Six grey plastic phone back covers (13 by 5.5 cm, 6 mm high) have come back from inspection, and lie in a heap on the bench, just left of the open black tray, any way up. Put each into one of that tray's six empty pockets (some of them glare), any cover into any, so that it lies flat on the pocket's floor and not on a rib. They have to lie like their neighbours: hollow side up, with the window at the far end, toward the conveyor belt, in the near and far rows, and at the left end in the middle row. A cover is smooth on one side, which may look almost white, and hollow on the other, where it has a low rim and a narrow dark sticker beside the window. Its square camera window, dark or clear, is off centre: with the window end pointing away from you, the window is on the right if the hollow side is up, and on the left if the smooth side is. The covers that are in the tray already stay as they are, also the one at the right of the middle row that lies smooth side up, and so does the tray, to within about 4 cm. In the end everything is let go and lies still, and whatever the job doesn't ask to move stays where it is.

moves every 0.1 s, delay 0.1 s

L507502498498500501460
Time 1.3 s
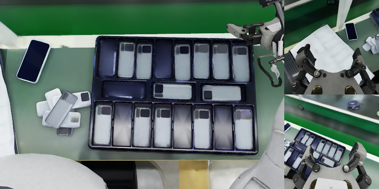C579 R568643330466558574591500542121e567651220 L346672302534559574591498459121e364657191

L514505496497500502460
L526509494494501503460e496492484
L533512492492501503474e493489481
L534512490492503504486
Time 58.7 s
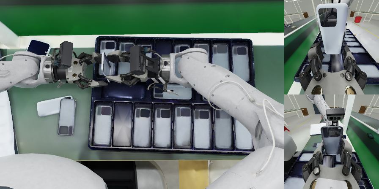C579 R473674307400503500500499600053e572624251 L474683304600499496495498400065e366631267

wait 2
L494501500
L488501500
R505500501499501500490 L478501499501502501500
R510501501 L471502496502503502500
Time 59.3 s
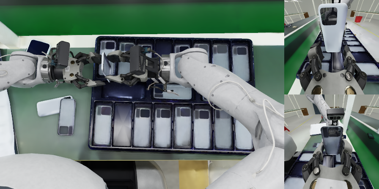C579 R474674307400503500500499600053e573624251 L470683304600500494494499400065e363630266

R518504505496504496490 L471505492506505506500
R524508509493507493490 L475507486509508508500
R527510512491510491490 L481507484510510510500
R526512513490511489490 L482508484511510511500
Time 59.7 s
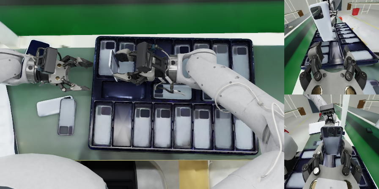C579 R482677310401511508509508599053e576621247 L459686299598512485484509402065e357625265

R525512512489511489490 L484507484512511511500e488487497
R524511513490511489490 L484507484511511511500e489488497
R523511512490511489490 L485506485511511510500
R522510512489511489490 L485507486511511510500
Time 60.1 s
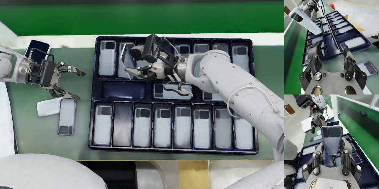C579 R492683315406529520527521594053e580616243 L453689293592530473466522408065e353620265

R521510511489512489490 L486508486511511511500
R521510511490512489490 L486507486512511511500
R520510510490511489490 L487506486512511511500
R519509510490511489490 L487507487511511511500
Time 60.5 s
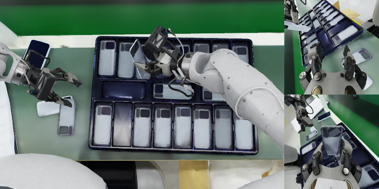C579 R500688319417548529546530583053e582613240 L447693288581549467449530420065e351614265

R517508509489511490490 L488507487511511511500
R516509509489511490490 L488507488511511511500
R515509509490511489490 L489506488511511511500
R514509508490511489490 L489506489511511511500
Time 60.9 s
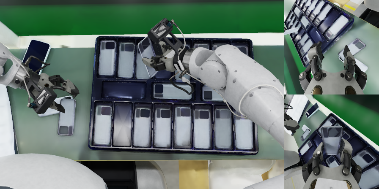C579 R508693322431565532564534569053e583611240 L442696283566566465432533434065e349609266

R512508507489510490490 L490506490511511511500e499492500
R511507507489510490490 L491507490511511511500e500493501
R510506508490511490490 L493505491511511510500
R509507508490511490490 L492505491511511511500
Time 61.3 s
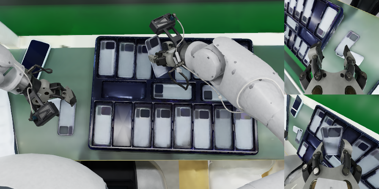C579 R514697324447579530579533551053e581610243 L438698280549581468418531451065e350605267

R507507506490510489490 L493506492512512511500
R507506507490510489490 L494506492511512511500
R505506506490510490490 L494505492511512511500
R506506506490511490490 L495505493511511511500e516484514
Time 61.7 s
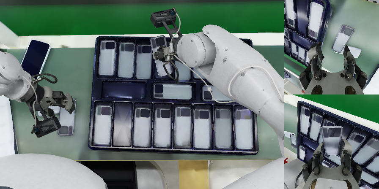C579 R519700325465591524591527533053e578609250 L435701278531592477408523470065e353602270

R504506505489511490490 L496505494511511511500e521482516
R503505504490509491490 L495504495510511510500
R500503503494505494490 L496503496506508507500
R501504503494506493490 L497503497507507507500e520487512
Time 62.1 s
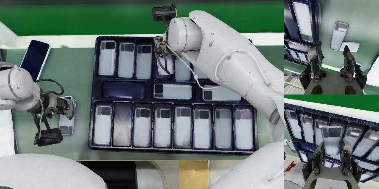C579 R520702326479597515597519518053e572609257 L434702276517598487402515485065e360597274

R503505502491509491490 L497504498509509509500e526484515
R501503502493507494490e487505513 L497502497507508507500
R500503502494506494490e486505513 L497502498507507508500
R502505500492509492490 L496503499509508510500e530489512
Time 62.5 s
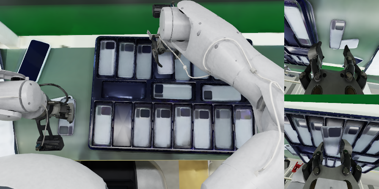C579 R522703326490599506599510505053e567610263 L433703276505600498400505496065e368593278

R499504501493507493490 L501503496506508507500e532484512
R498502502495504495490 L498501499504506505500
R499501501498502498490 L498500501503503503500
Le507495502
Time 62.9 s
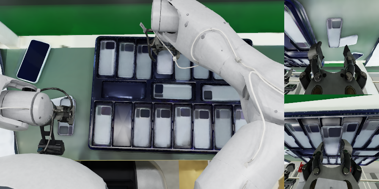C579 R522704326498600499600502497053e562610267 L434704275498600505400498504065e375590281

L499501499e505495501
hold
hold
hold
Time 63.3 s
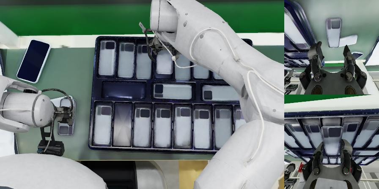C579 R522704326497600499600503497053e562610268 L433704275497600505400497504065e377590282

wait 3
R500504499 L499505500
R500508499500499499490 L499510500
R500514499 L499520498e518502505
R499516499 L499524497e523503506
R500512498 L496517500
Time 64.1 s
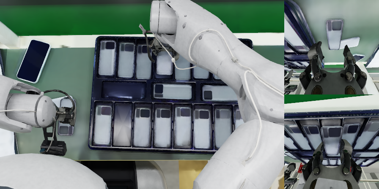C579 R522708326498600499600502497053e561612268 L433710275498600505400498504065e381591283

R500509499 L498514500
R500508500 L500515498e514505503
R499508500 L499514498499500501500e516503503
R499505499 L498509500
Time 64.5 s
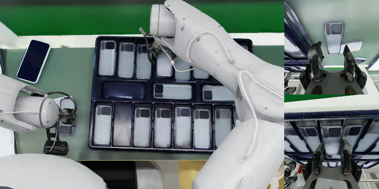C579 R522711325498600499600502498053e560613268 L433716275497600505400497504065e386592283

R499503500 L499507500
R499502500 L500507497
R499502500 L500508498
R499502500 L501506499e509500501
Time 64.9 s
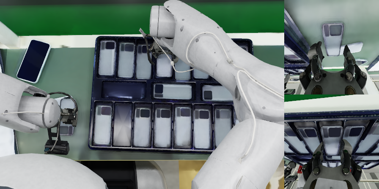C579 R522712325498600499600502498053e560614268 L433718276496600505400496504065e388593284

L500506498e509499501
L499505500
L499504500
L500503498
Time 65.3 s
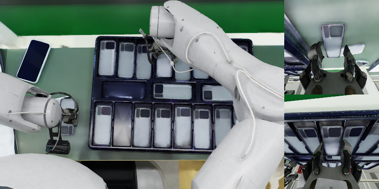C579 R522713325498600499600502498053e560614268 L433720276496600505400496504065e390594284

R500500500500500500514 L500503497500500500478
R500500500500500500507 L501502498500500500478
L500501498499500500485
L500501498499500500491
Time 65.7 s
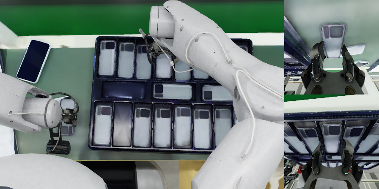C579 R522713325498600499600502498060e560614269 L433720276496600506400496504052e390594284

L500501498500500500491
L500501498500500500491
hold
hold
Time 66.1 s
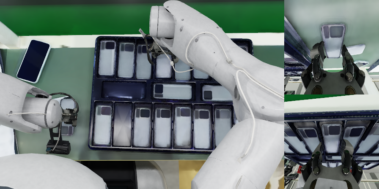C579 R522713325498600499600502498060e560614268 L433720276496600506400496504052e390593284

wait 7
R500494500 L500494499
R500488500 L500488499
R501477499501498500509 L501474501
R502470498502496501509 L503464503
R503472495504492503506 L513466508500506499490
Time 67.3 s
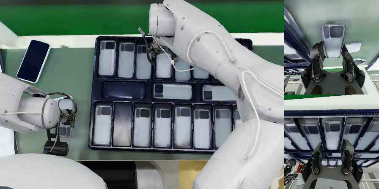C579 R521705325498600500600502501067e563611266 L433712275496600505400496504052e390588284

R504477491506488505500 L521472512500510499490
R504483488506486506500 L528483517501513500490e530479498
R505486489506486506500 L533491519501516500490e538485498
R505490492504491504500 L526496517502513500490
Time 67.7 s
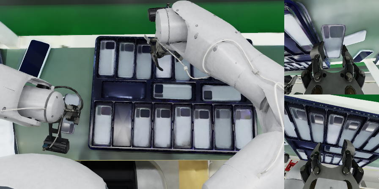C579 R521699321489599506597510522067e571607260 L443705279497600503403497522052e396580282

R504491492505490504500 L526497516501513500490
R503489491506486506500 L531496516500516500490
R504492492504491504500 L524496515501512500490
R505492494505491504500 L524496514501513500490
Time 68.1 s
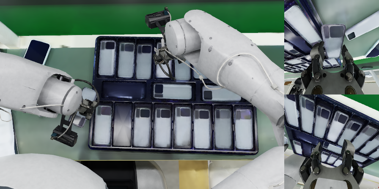C579 R522696318481598510592514537067e577605252 L453704284498600504408496540052e408579281

R502490492506486506500 L529497515500517500490
R505489490507485506500e515503473 L532496518501519500490e521504496
R505489490507484506500e514503473 L530496518501520500490e517508497
R503490490507484507500 L530498514500519500490
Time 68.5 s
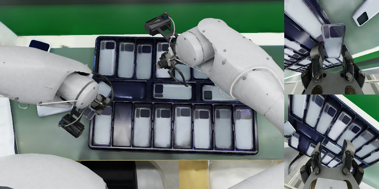C579 R522692315470594513579517559067e581605244 L465703289498600504422497563052e416579279

R504491491507485507500 L528498513500519500490
R504491492507485507500 L524498512500520500490e511511498
R505492493507485507500 L521498513500520500490e506514501
R504493494507484506500 L521499509499519500490
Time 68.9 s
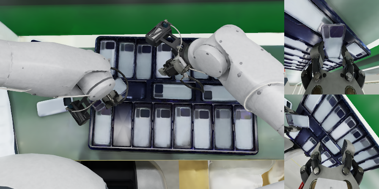C579 R521688312456589514561518578067e584605236 L475703293499600503444497583052e422583278

R505494495506486506500 L519498508500517500490
R504496498504492504500 L511499505500511500490e499511502
R504497498504492503500 L508499506500511500490e494514504
R502496497505489504500 L510499504499512499490
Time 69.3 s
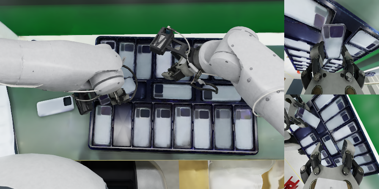C579 R521686310448585512545515588067e586605233 L480703295499600503462497592052e424586278

R503497498504491504500 L510499504500511500490
R504498499504491503500 L508499503500511500490
R503498499504490504500 L506499503500513500490e496512503
R503498499504490504500 L505499504500513500490e495513503
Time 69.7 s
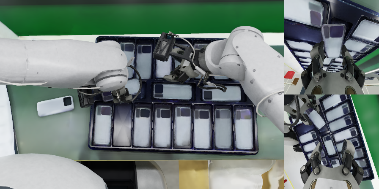C579 R521685309441581508530512595067e586606232 L483702297499600503480497598052e425589278

R502498499506487505500 L507500501498513499490
R501497498507485506500 L506499502499516500490
R502498499506485506500 L503499503500512500490
R501499500506485506500 L502499502500508500490
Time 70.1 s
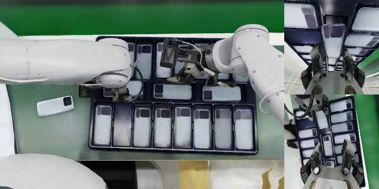C579 R521684308433574502509505599067e585605234 L485702297500600501499499600052e424592278

R502498502505489503500 L501499502500504500490
R504497504504493501500 L501499502
R502498503502497501500 L501499502
hold
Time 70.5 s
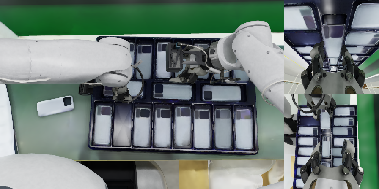C579 R521684308430571498497501600067e584601239 L485702297499600500503500600052e425592278

hold
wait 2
L500504502
L500507503501500500490
L500513502501499500490
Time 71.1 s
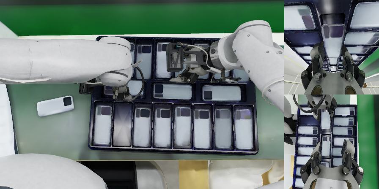C579 R521684308430572498497500600067e584600239 L486703298500600501503499600052e426593278

L501516501
L500516500
L500513499
L500509499
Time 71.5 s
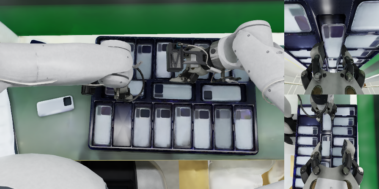C579 R521684308430572498497500600067e584600239 L486709299500600502502498600052e427596277

L500505499
L500503499500500499514
L500502499500500499507
hold
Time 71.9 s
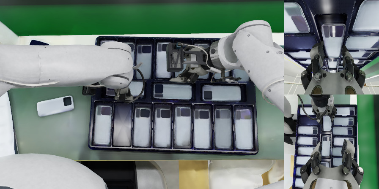C579 R521684308430572498497500600067e584600239 L486710298501600502503498600060e427598277

hold
hold
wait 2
L499494499
L499488499
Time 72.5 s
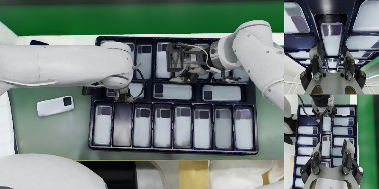C579 R521684308430572498497500600067e584600239 L486710298500600502502498600059e426596277

L498478500501498500505
L496472501501495500505
L488478499501490500500
L482487498501485500500
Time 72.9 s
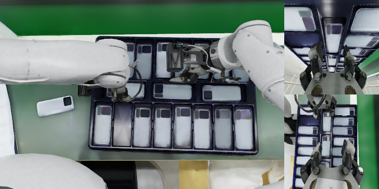C579 R521684308430572498497500600067e584600239 L483702298500600503493497600063e422591279

L478495495500483500500
L477497495500482499500
L477498494500481499500
L477498495500481500500
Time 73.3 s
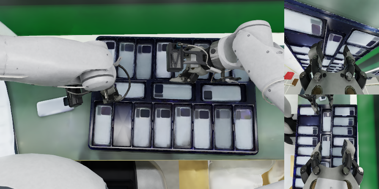C579 R521684308430572498497500600067e584600239 L472701296499600503467497594063e414587281

L478499495499481499500
L479499495500481499500e472503505
L479499495500481500500e472504504
L481500492499481499500
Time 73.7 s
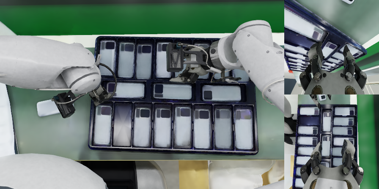C579 R521684308430572498497500600067e584600239 L462701294497600502442497581063e404587283

L481500494500480499500
L481500494500481499500
L482500494499481499500
L482500495499481499500
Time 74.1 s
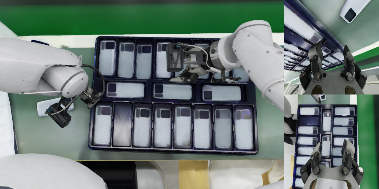C579 R521684308430572498497500600067e584600239 L453702292497600502421497561063e393590284

L483500495500481499500
L483500495500480499500
L484500495500480499500
L485500496500481499500e482503497
